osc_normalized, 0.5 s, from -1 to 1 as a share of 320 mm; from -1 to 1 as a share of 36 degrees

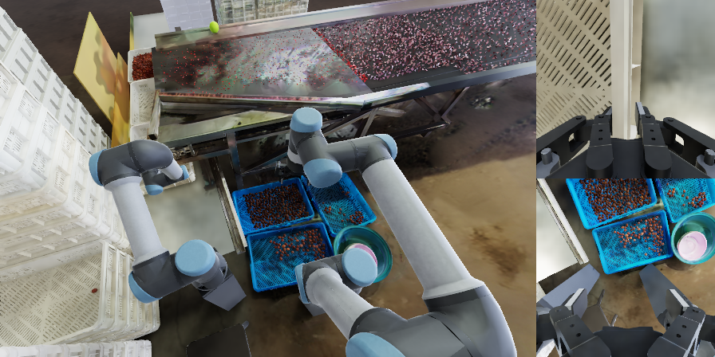R 250 -55 628, 3 0 -100, -3 -100 0, 85. L 556 725 93, 24 10 -97, -90 -36 -26, 19. Camera -191 16 1292, 56 3 -83, 5 -100 0

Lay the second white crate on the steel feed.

[0.000, 0.000, 0.000, 0.000, 0.000, 0.000, -1.00, -0.023, -0.010, 0.072, -0.002, 0.000, -0.004, -0.99]
